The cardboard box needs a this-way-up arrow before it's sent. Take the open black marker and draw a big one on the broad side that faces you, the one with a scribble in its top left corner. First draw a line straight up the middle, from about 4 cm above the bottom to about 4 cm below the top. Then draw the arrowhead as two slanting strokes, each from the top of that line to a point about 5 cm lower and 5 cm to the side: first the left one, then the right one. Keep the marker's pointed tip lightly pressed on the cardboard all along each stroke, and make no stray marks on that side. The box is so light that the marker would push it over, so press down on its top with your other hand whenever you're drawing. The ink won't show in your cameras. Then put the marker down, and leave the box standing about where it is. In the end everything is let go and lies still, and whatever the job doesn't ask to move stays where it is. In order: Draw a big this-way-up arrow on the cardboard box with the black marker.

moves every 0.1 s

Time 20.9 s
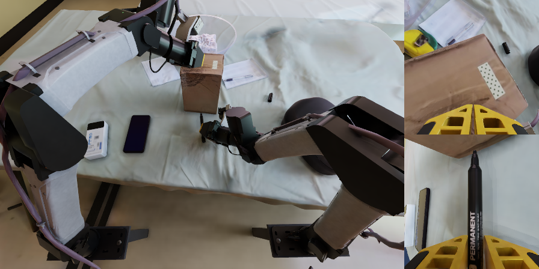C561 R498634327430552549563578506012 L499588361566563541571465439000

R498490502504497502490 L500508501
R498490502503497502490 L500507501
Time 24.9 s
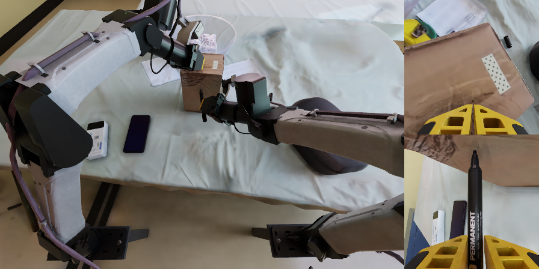C561 R498607332428549549561579511012 L499591360565566538572463441000

R504457508507503502490 L495543499492499506500
R504457508507503502490 L495544498491499507500
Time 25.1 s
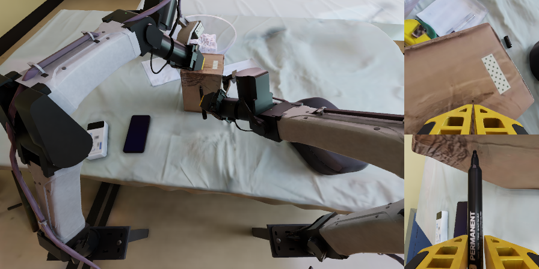C561 R498602333428548549561579511012 L499591360565566538572463441000

R505462507506503502490 L494544498491499507500
R505465507507503502490 L494544499491499507500
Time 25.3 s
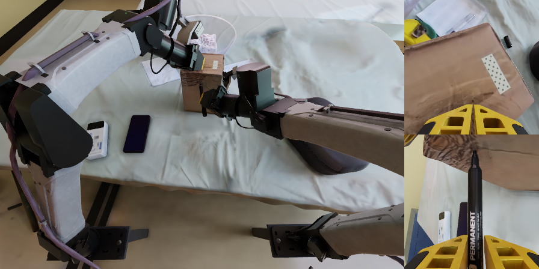C561 R498599333428548549560579512012 L499591360565566538572463441000

R501483497503501501490 L495544499492499506500
R497500487498500500490 L495543499492499506500
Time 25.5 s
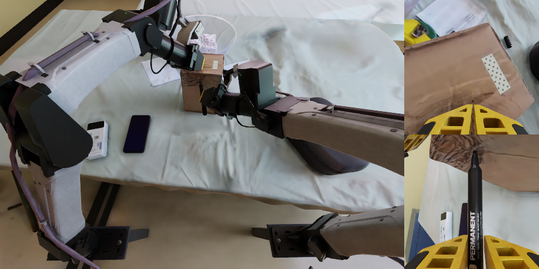C561 R498598333428548550560579512012 L499591360565566538572463441000

R497502483 L494545498491499507500
R498501481 L494545498491499507500
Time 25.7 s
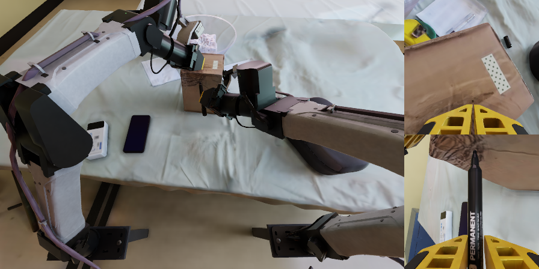C561 R497598332427548549560579512012 L499591360565566538572463441000

R503503496499502500490 L494544499491499507500
R508505512499503499490 L494545499491499507500
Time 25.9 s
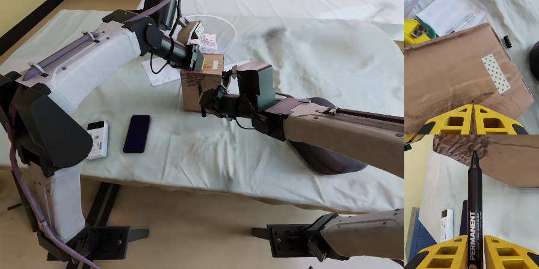C561 R497598331427548549560579512012 L499591360565566538572463441000

R507510513498505498490 L495544499492499506500
R503513510498506498490 L495543499492499506500
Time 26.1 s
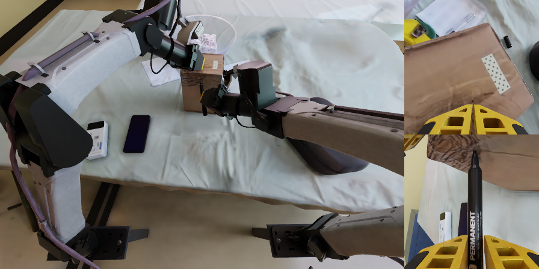C561 R498599333428549550561579511012 L499591360565566538572463441000

R498515504498504498490 L494545498491498507500
R495518504498504498490 L494545498491498507500
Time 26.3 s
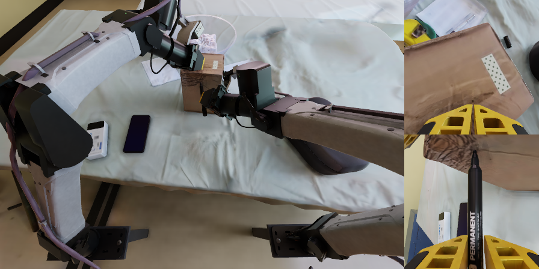C561 R498600333428549550561579511012 L499591360565566538572463441000

R491521505498505498490 L494545498491499507500
R489523505498505498490 L494545498491499507500
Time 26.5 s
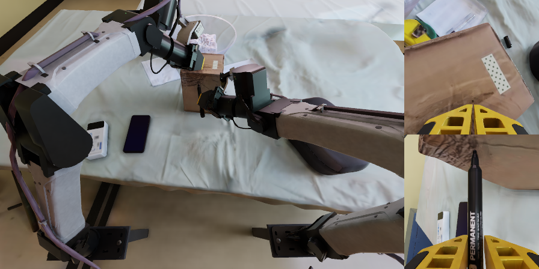C561 R496602333428549549561578511012 L499591360565566538572463441000

R489520507499505499490 L495544498491499507500
R488516508500505500490 L495544498491499507500
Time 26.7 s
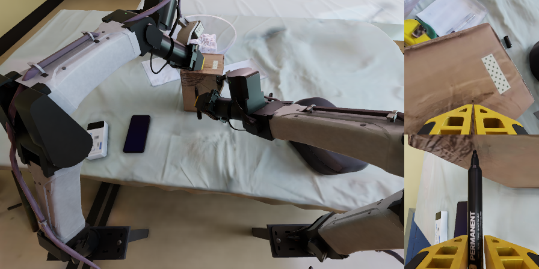C561 R493605333428549549561578511012 L499591360565566538572463441000

R488516508500506499490 L495544499491499507500
R488517508499506499490 L495543499492499506500
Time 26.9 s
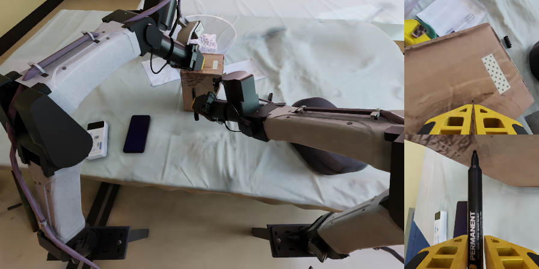C561 R491607333428549549561578511012 L499591360565566538572463441000

R489517508499506499490 L495543499492499506500
R489517508500506500490 L494544498491499507500
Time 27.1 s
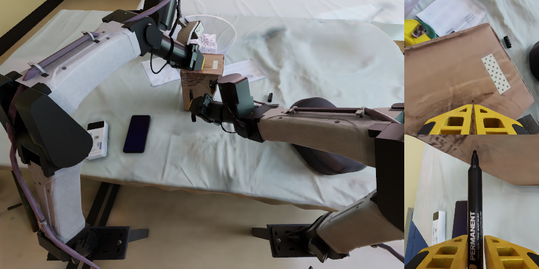C561 R488609334428549549561578511012 L499591360565566538572463441000

R491515508500506499490 L494545498491498507500
R494513508499506499490 L495544498491498507500
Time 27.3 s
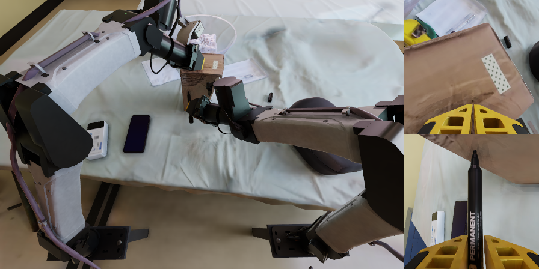C561 R487611334428549549561578512012 L499591360565566538572463441000

R496504499499504500490 L495544498491499507500
R496496489500501502490 L494544498491498507500
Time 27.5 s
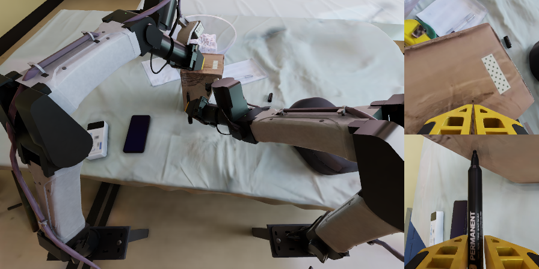C561 R486612334428549549561578511012 L499591360565566538572463441000

R496496481 L494544499491498507500
R497497473 L494544498491498507500
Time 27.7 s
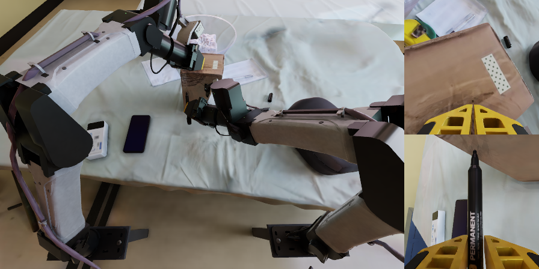C561 R485611332427549549561579512012 L499591360565566538571463441000

R511490474499501500490 L495544498491498507500
R525480481499501500490 L495544499491498507500
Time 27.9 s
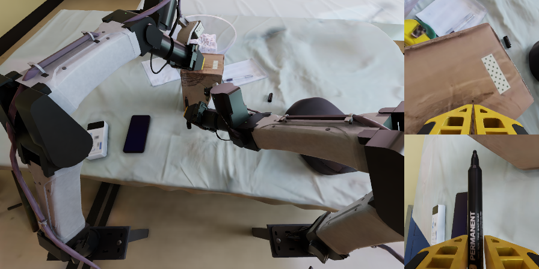C561 R485611329427549548561578512012 L499591360565566537571463441000

R534467490 L494544499491498507500
R536461496502501502490 L494544499492498507500
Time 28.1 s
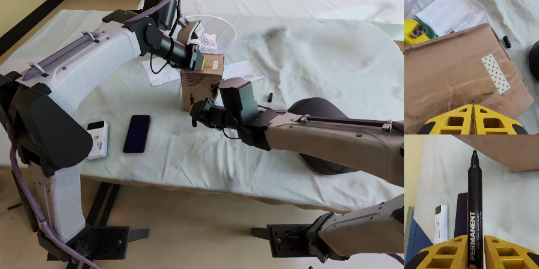C561 R492605328429550549561578510012 L499591360566566537571463441000

R527470504 L494544499492498507500
R517481509 L494545499491498507500
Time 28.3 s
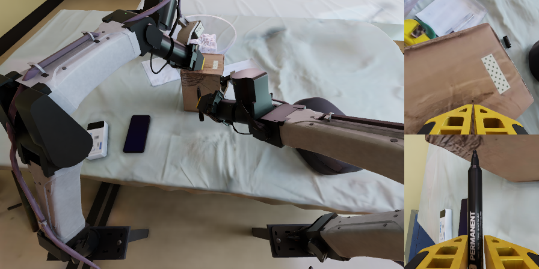C561 R496600329429549550561579509012 L499591360566566537571463441000

R509495512500498500490 L494545499491498507500
R504497516501499500490 L494545499491498507500
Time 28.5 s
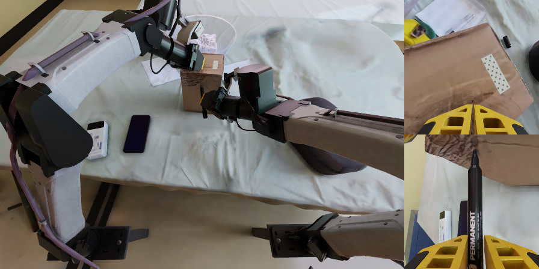C561 R498599331429549550561579510012 L499591360566566537571463441000

R506504512500501498490 L494545498491498507500
R511512505498504497490 L494545498491498507500
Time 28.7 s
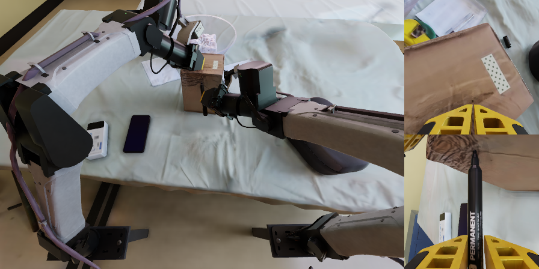C561 R499599333429549550561579510012 L499591360566566537571463441000

R514510502499504498490 L494545498491498507500
R517510501500504499490 L494545498491498507500
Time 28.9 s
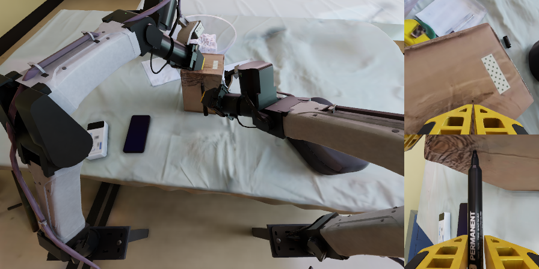C561 R499599333428549550561579510012 L499591360566566537571463441000

R520515499500503499490 L494545498491498507500
R524519498500504498490 L494545498491498507500
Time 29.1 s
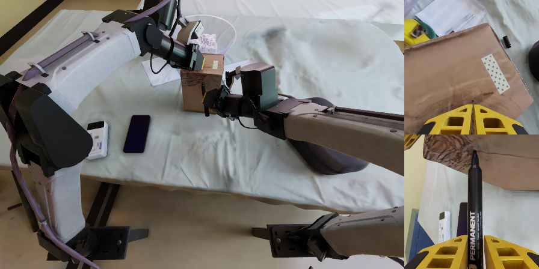C561 R500600333428548549560579511012 L499591360566566537571463441000

R526522497499505498490 L494545498491498507500
R526521497499505498490 L494545498491498507500
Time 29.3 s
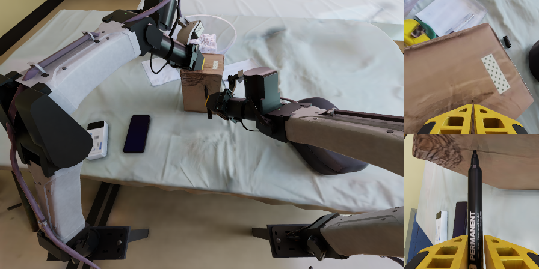C561 R503603332428548549560579511012 L499591360566566537571463441000

R526520497499505498490 L494545498491498507500
R526520497500505498490 L494545498491498507500
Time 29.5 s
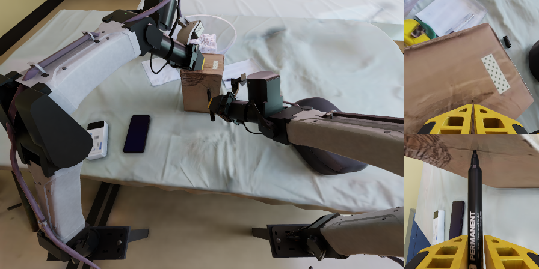C561 R505606332428548550560579511012 L499591360566566537571463441000

R526523497499504498490 L494544498491498507500
R525526497498504497490 L494545498491498507500
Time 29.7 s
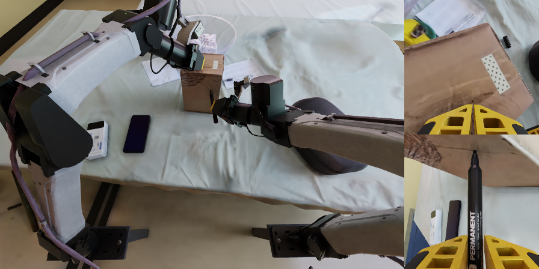C561 R507608331428548550560579511012 L499591360566566537571463441000

R523525497497504497490 L494544499491498507500
R520525497497504497490 L494545498491498507500
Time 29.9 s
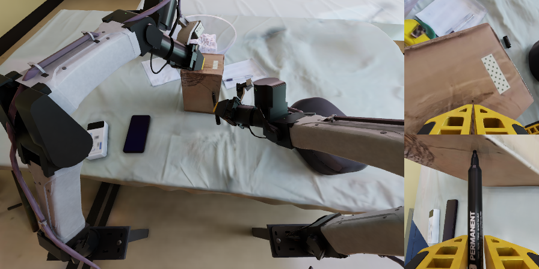C561 R509609331428548550560579511012 L499591360566566537571463441000

R508514492498502498490 L494544498491498507500
R498505486499499500490 L494544498491498507500
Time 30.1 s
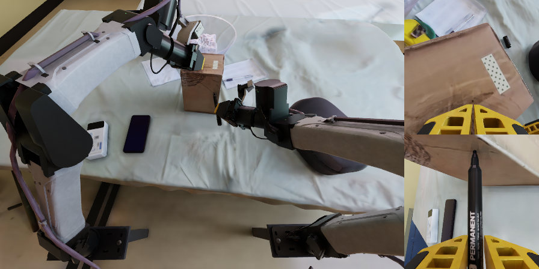C561 R510610331428548550560579511012 L499591360566566537571463441000

R496503478 L494544499491498507500
R497504471 L494545499491498507500
